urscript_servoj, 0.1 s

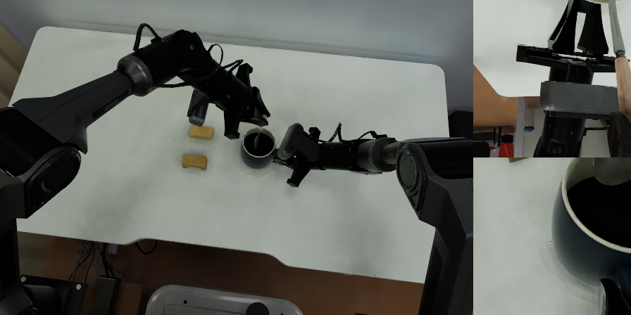R joints 9 140 -61 -80 -39 23, 371 -102 61, 20 66 -73, 95 -31 -1, 18. L joints -27 128 -100 -43 56 -92, 382 -43 230, -5 -64 -77, 100 -7 0, 11. Camera 81 -30 848, 33 4 -94, 12 -99 0
servoj([0.1570, 2.4393, -1.0721, -1.4034, -0.6868, 0.4012]) # right
rq_move(210) # right
servoj([-0.4663, 2.2395, -1.7395, -0.7485, 0.9695, -1.6002]) # left
rq_move(226) # left

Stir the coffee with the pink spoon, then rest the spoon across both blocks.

rq_move(255) # right
servoj([-0.4649, 2.2657, -1.7267, -0.7747, 0.9343, -1.5827]) # left
rq_move(255) # left
